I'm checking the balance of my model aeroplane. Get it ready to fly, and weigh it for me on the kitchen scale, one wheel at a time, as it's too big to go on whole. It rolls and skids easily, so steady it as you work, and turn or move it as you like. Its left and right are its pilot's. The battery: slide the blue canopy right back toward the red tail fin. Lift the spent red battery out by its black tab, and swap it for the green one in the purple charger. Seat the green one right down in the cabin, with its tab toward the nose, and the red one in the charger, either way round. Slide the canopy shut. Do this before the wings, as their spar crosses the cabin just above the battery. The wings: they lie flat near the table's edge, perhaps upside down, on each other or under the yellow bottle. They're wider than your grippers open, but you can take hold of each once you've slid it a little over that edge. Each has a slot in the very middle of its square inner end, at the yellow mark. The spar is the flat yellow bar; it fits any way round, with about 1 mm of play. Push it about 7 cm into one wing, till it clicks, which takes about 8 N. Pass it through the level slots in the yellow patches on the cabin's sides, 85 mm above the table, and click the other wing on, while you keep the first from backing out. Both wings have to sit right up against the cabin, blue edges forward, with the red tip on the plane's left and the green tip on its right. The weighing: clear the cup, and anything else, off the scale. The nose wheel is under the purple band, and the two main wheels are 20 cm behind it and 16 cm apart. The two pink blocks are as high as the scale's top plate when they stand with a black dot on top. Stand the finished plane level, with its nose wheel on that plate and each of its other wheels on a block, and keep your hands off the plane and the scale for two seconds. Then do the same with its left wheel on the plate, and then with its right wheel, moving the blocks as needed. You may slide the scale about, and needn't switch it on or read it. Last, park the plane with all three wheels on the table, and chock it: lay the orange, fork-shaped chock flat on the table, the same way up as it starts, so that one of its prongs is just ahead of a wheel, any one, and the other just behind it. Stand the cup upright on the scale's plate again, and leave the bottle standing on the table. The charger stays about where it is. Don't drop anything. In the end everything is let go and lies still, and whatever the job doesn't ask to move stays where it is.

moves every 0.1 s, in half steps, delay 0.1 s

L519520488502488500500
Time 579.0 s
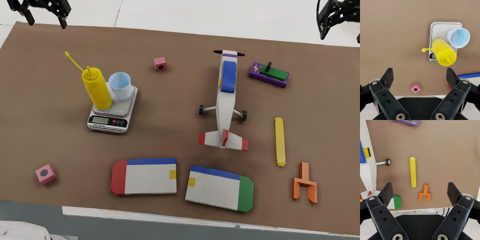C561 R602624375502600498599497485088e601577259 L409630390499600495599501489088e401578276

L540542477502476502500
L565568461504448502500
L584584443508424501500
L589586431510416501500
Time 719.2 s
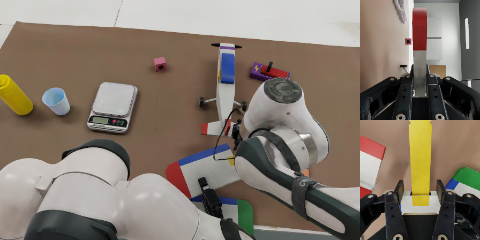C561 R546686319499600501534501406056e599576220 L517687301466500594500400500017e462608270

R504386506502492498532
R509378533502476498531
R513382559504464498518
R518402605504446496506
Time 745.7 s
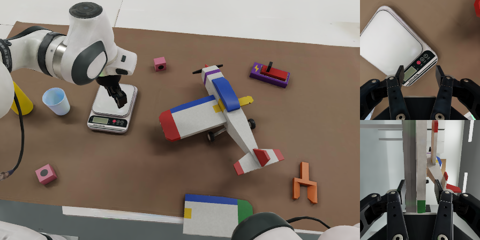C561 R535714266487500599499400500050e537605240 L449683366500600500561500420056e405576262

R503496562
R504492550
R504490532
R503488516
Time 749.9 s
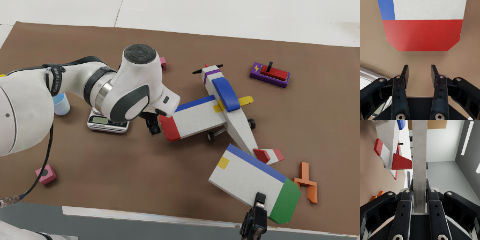C561 R554658288547502588506400499017e605576219 L478695346500600500534500406041e409576263

R605404540491612511490 L510504499
R595422533489614511490 L510502499
R584432528489614509490 L510502499
R574444524491612509490 L510502499
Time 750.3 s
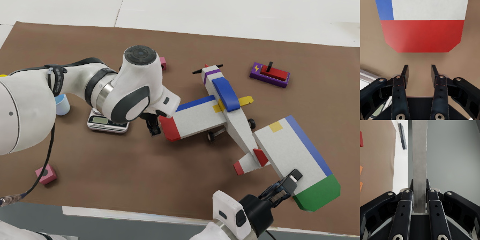C561 R570643295586508551512401495017e601576222 L478695346500600500533500406041e409576263

R568452523493612511490 L508502499
R560460523495612510490 L506502502
R554462524497612512490 L502502504
R546466525497612512490 L500502506
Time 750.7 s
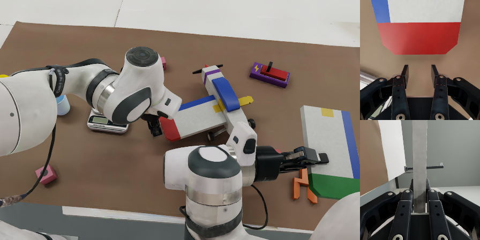C561 R582635300599513498513401489017e591575237 L479695345500600500534500406041e410577264

R540468527499610512490 L500500506
R534472529499610510490 L500498506
R531474534499610510490 L500498504
R525478538499610510490
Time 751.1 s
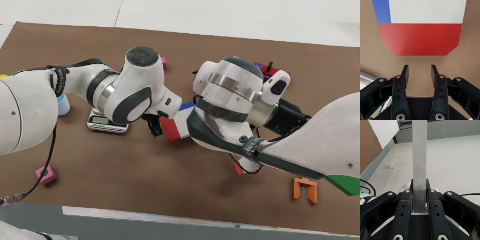C561 R591631304582518446509402482017e589577256 L480696346501600500534500406041e410577264

R521480542499610510490
R516482549501608510490
R514482555501608510490
R513486561501606510490
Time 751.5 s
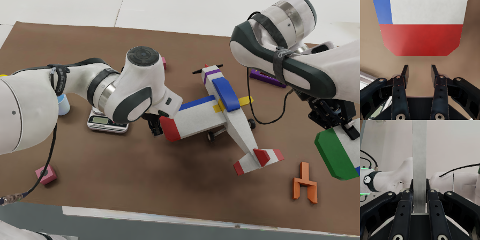C561 R596630310539521410501403477017e593583272 L480695346500600500534500406041e410577264

R513488565501606510490
R511492569501604510490
R512494571501604510490
R512498573501604510490
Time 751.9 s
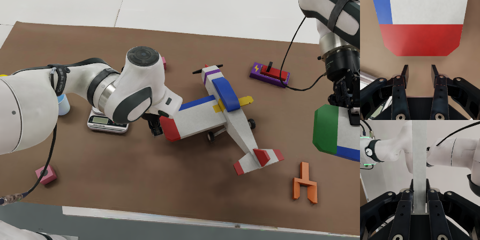C561 R599631319484523404492403478017e602588283 L480695346500600500534500406041e410577264

R514500573501602510490
R512508577503602510490
R508514578503604512490
R502522576503604512490
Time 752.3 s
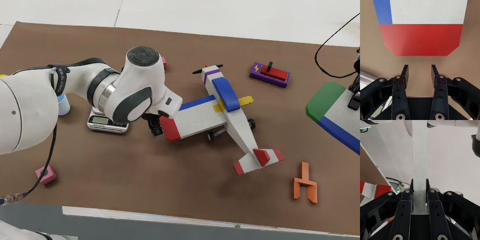C561 R602633332437523426484403484017e611589284 L479696346500600500534500406041e410577264

R498526572503606514490
R491526569503608516490
R485524567503610518490
R483528567503612518490
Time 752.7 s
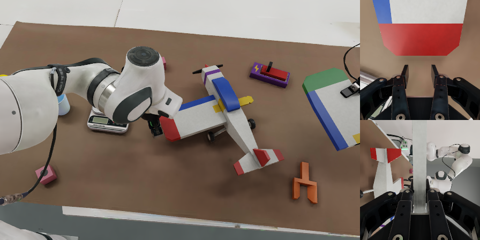C561 R605642347408521468480402492017e615586277 L479696346500600500534500406041e410577264

R483532569504612520490
R483542571506612522490
R486552573506612522490
R490574577506610522490
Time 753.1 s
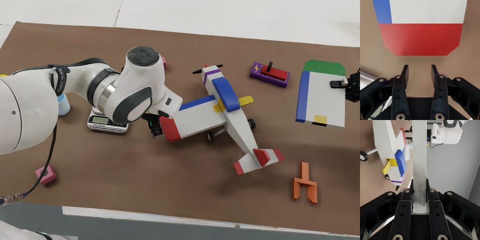C561 R606652362404515523485401500017e614580265 L479696346500600500534500406041e410577264

R492594581508608521490
R494618579509598517490
R502640578507588515490
R509644567505568510490
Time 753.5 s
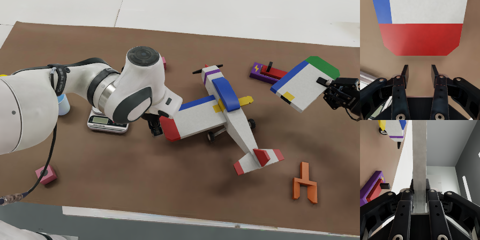C561 R607668376428504570496400502017e612579263 L479695346500600500534500406041e410577264

R521644563504552506490
R518624551504536502490
R513600541504524500490
R490558525506514500490
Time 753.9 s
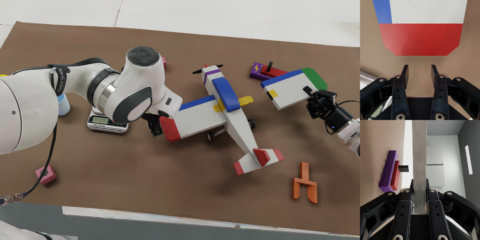C561 R608690383445503584500400504017e610584275 L479695346500600500534500406041e410577264

R471524512506510500490
R458500501508506499490
R451486494508506497490
R465482491508506497490
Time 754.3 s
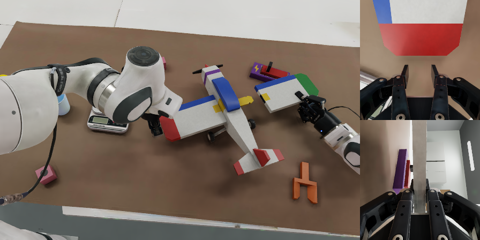C561 R604696384446502584500400503017e609588282 L479695346500600500534500406041e410577264

R479480490506506498490
R491478491506506500490
R497476492506506500490
R498476494506506500490
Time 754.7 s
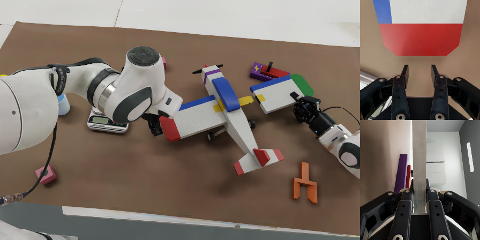C561 R602696384446502584500400503017e608588282 L479695346500600500534500406041e410577264

R498476494506506500490
R497476492506506500490
R497480492
R500484494
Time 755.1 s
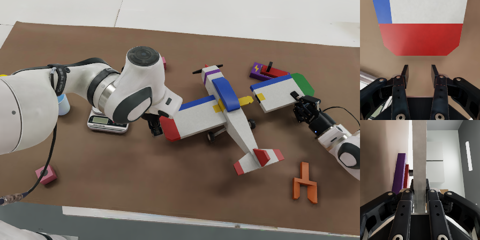C561 R601694384448501585500400501017e608587281 L479695346500600500534500406041e410577264

R502492496
R504498500
R504504502
R502508504
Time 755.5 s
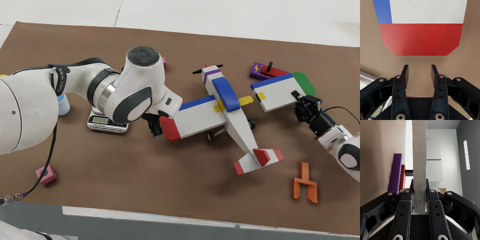C561 R601692383449500586500400500017e608586279 L479695346500600500534500406041e410577264

R500508504
R500508504
R500508504
R500508504
R500508504
R500506504
R500506504
R500506504
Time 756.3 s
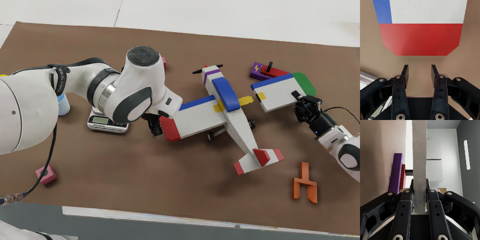C561 R601693383449500586500400500017e608586279 L479695346500600500534500406041e410577264

R500504504
R500502504
R500500504
hold
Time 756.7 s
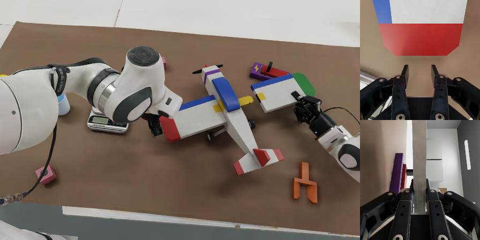C561 R601693383449500586500400500017e608586280 L479695346500600500534500406041e410577264

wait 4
L502510502
L506522502
R490498499 L510530503
R482498497498500500490 L514538505
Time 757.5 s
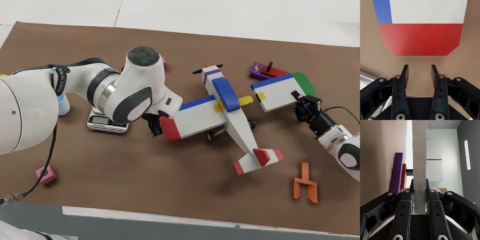C561 R601693383449500586500400500017e608586280 L479696346500600500534500406041e410577265

R478498496 L523536508
R477496494 L529530510
R479494492 L527522510
R481494489 L525514508
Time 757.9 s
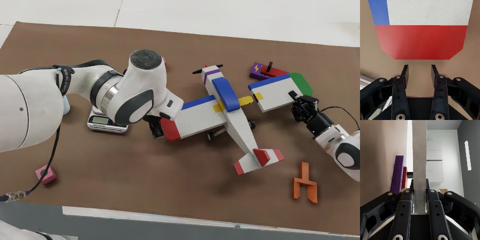C561 R599694384448501585500400501017e608586280 L480699346499600500534500406041e411577267

R481492487 L521512508
R481492485 L517512507
R485492485 L517512507
R491490485 L517512507
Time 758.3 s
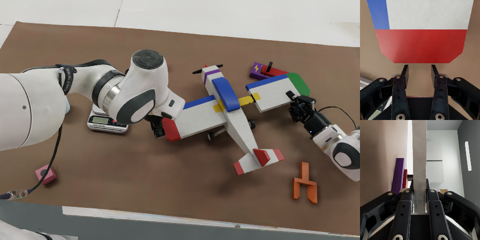C561 R597694383448501585500400501017e607586280 L481699346499600500534500406041e411577268

R495488486 L514512505
R497488486 L510510503
R497488486 L504506504
R497488486 L502500502
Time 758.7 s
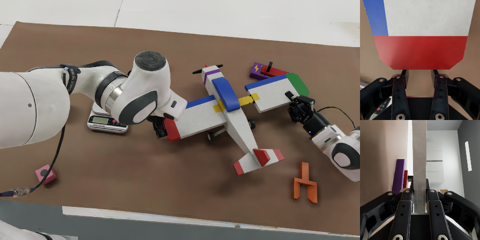C561 R596694383448501585500400501017e607586280 L483701347500600500534500406041e412578270

R495488488
R497488490 L498496500
R495490492 L496496498
R494494494 L496498498
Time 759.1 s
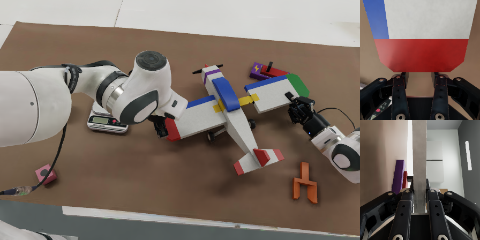C561 R595693382449501586500400501017e607585278 L483701347500600500534500406041e412578270

R492498497 L496498498
R490502497 L496498498
R490504499 L496498498
R490504499 L496498498
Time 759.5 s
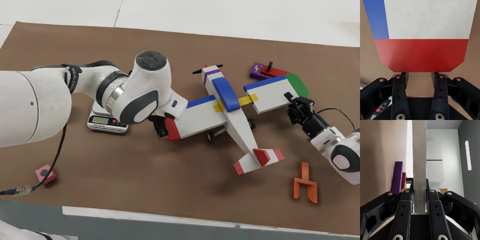C561 R594692381449501586500400501017e606584276 L483701347500600500534500406041e412578270

R492502501 L496498498
R494502502 L496498498
R496502502 L496498498
R498502504 L496498498
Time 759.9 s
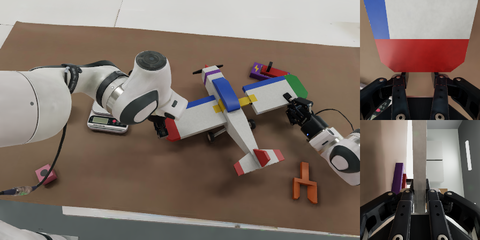C561 R593693380449501586500400501017e606584276 L483701347500600500534500406041e412578270

R498502504 L496498498
R498502504 L496498498
R498502504 L496498498
R498502504 L496498498
R498502504 L496498498
R498502504 L496498498
L496498496
L496500496
L496502498
hold
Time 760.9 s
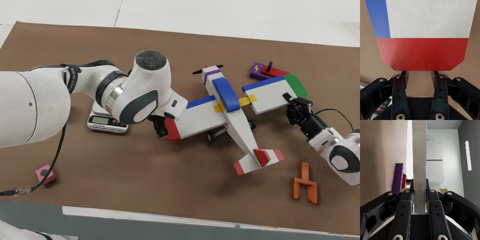C561 R593693380449501586500400501017e606584276 L483700347500600500534500406041e412578270

R502502504
R502502504
R502502502
R502504502
R502504502
R502502502
hold
R504502500
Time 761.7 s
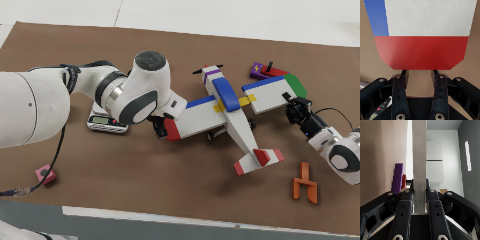C561 R593693381449501586500400501017e606584277 L483700347500600500534500406041e412578270

R504502500
R504502498
hold
hold
hold
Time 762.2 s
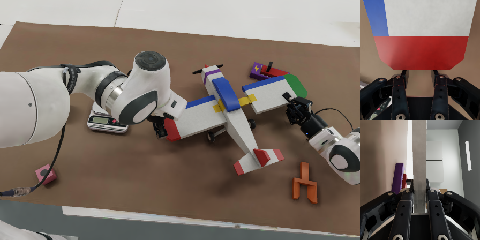C561 R593693381449501586500400501017e606584277 L483700347500600500534500406041e412578270

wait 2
R485500493
R471502488
R459502483
R452504480
R450504476
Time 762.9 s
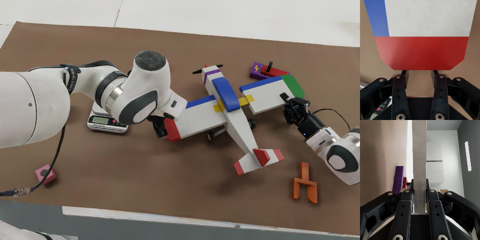C561 R589693380448501586501400501017e605584277 L483700347500600500534500406041e412578270

R450502474
R450498472
R450496472
R454494471 L504500500
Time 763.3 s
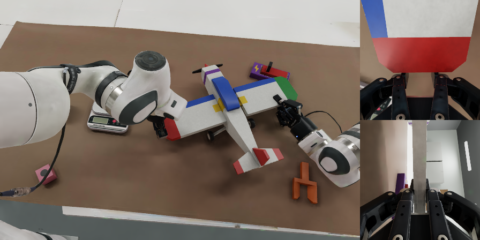C561 R583694379449500586502400501017e604584277 L483700347500600500534500406041e412578270

R456494471 L508500501
R464492477500496494490 L508500501
R466494479500492494490 L510500501
R465494483500488494490 L510500501
